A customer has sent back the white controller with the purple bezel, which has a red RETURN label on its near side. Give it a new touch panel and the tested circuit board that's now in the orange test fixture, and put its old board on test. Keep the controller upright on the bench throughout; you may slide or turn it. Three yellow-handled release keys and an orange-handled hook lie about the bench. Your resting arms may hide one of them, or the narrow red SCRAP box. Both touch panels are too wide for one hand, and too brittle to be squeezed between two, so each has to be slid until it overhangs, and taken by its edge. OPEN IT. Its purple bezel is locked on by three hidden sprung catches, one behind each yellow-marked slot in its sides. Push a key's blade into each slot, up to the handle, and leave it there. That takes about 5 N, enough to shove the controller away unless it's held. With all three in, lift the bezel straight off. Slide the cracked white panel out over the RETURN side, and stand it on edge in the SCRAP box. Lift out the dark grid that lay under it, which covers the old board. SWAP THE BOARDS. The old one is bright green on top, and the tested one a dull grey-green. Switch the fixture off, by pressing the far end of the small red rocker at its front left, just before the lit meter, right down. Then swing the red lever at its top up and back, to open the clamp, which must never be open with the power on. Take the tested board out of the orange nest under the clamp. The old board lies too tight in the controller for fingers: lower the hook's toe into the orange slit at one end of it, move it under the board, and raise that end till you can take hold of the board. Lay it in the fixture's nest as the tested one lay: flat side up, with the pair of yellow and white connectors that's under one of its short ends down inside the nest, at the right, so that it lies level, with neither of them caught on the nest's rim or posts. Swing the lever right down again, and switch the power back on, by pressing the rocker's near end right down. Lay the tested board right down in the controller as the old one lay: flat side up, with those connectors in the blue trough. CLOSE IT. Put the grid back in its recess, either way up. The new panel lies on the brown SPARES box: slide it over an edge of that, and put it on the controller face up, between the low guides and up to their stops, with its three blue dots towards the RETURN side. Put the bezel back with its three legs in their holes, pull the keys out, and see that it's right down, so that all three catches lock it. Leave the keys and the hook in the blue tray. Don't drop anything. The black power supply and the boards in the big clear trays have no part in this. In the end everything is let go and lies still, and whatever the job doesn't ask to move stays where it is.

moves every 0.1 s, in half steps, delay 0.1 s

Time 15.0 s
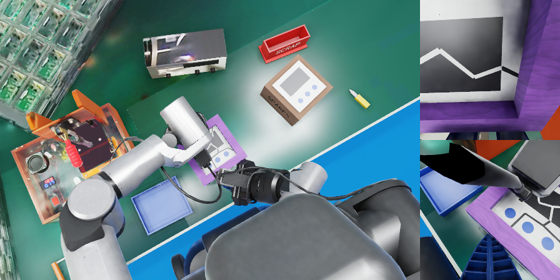C581 R507752263435575513519500598000e605685214 L481756300489598516418500443016e450661243

R498496503
R498496503
R499496502
R510492495 L502500497500500500514
R523486486 L502500497500500500514
R568494511499508497514 L500498500500500500511
R605508539494514494508 L496498502
R623514559495516492508 L496480502
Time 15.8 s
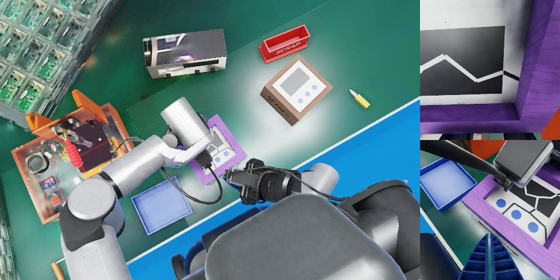C581 R518750267435575516525501597008e613680215 L482756299490598515418500443029e448660243

R622514561496516491500 L496464502
R626518558496516491509 L462452498510468487500
R624516557495516492507 L425450489517434475500
R627518557495514490510 L414452468513422475500
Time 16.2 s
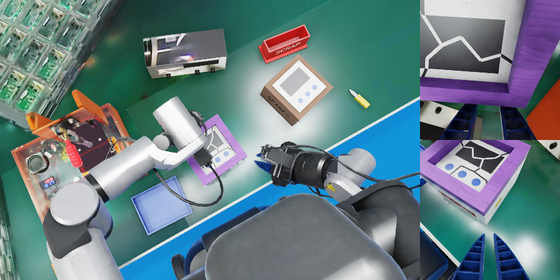C581 R542752280440577523537502593016e625669221 L475747298494598519435511425029e439657238

R624516557495514490507 L433452452508422475500
R624516557496516491510 L441454436503424476500
R624516557496516491507 L443458425497424477500
R625516556495516490510 L448466412491424480500
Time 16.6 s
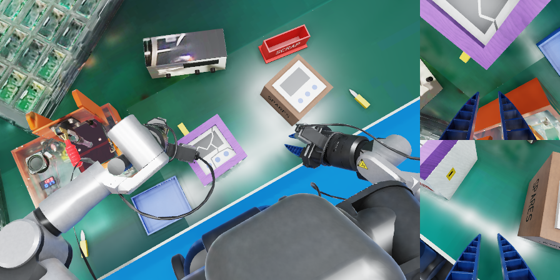C581 R566754294446580527547502588028e633659229 L463737285501598520491520402029e422654223

R626514558495516490507 L450474406487428483500
R624514557495516492500 L447486399487430487505e453466424
R624514557495516492500e501500517 L444494396486430492505e458462423
R623514559495518492500 L439504393485434493500
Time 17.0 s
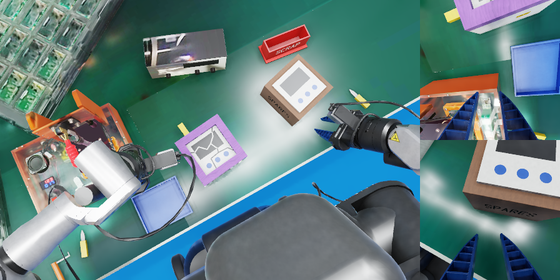C581 R590756306454583531557501582035e636655235 L453734264503599511545508411033e412650206

R619510563497518493500 L436512393487436494500
R620510561496518495500 L432522393488436497500
R619510563496518495500 L431528394488438500500
R599508553496516495500 L426536399490440501500
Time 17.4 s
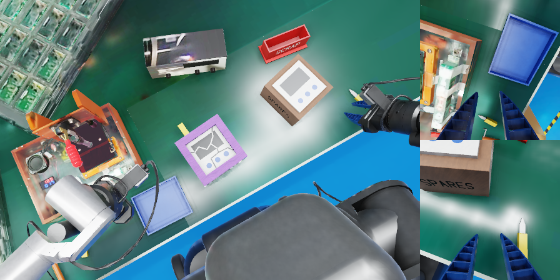C581 R615758319461585534567500575035e635658241 L440737243503600503582499442034e408644189

R577506542498512496500 L422542401493442503500
R539504521498506499500 L418548403495442504500
R511502505 L416554404498442503500
R500500496 L411558408502442504500
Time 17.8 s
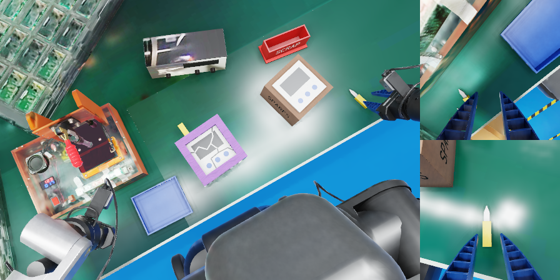C581 R625759325465586536571499571035e633660247 L424747225502600503598499482034e408638174

R499500495 L410562413507444504500
R499500495 L423554430508454502500
R500502493 L438544441509462501500
R501502494 L466522467504480500500
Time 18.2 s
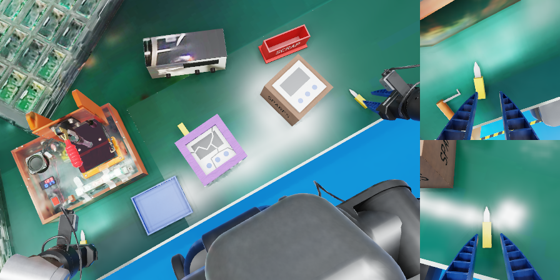C581 R624759326464586536571499571035e633660247 L409758212499599511598499518034e409636166

R501502494 L486508480
R501502494 L495500497
R500502493 L494500499
R499502495 L494500499
